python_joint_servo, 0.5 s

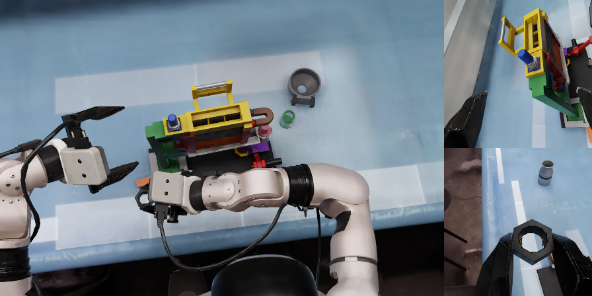R joints -80 -24 57 -11 82 45 -9, 225 157 187, 13 86 -50, 99 -15 0, 30. L joints -92 99 -72 5 -61 -8 -67, 299 168 315, 41 -76 -51, -85 -11 -52, 83. Camera 86 37 952, 28 -3 -96, -10 -100 0
right.servo_j([-1.395, -0.415, 0.999, -0.200, 1.436, 0.792, -0.157])
right.gripper.move(0.030)
left.servo_j([-1.611, 1.733, -1.250, 0.088, -1.058, -0.146, -1.174])
left.gripper.move(0.083)

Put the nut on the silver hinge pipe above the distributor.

right.servo_j([-1.572, -0.536, 0.848, -0.095, 1.627, 0.909, -0.148])
right.gripper.move(0.000)
left.servo_j([-1.613, 1.730, -1.247, 0.091, -1.055, -0.144, -1.174])
